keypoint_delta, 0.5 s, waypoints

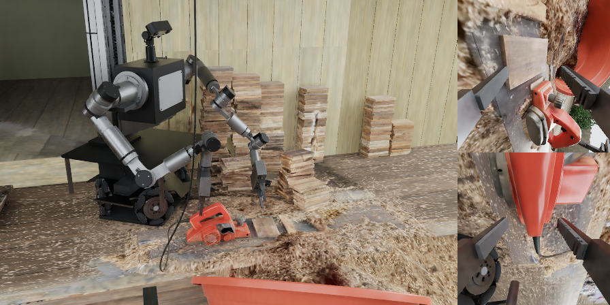R -116 811 1551, -12 99 -1, 12 0 -99, 60. L 156 866 1722, 12 59 -80, 9 -81 -58, 62. Camera 951, 0 34 94, 100 0 0

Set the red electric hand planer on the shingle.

R500500500501500495502500505 L498489501498509506500494496
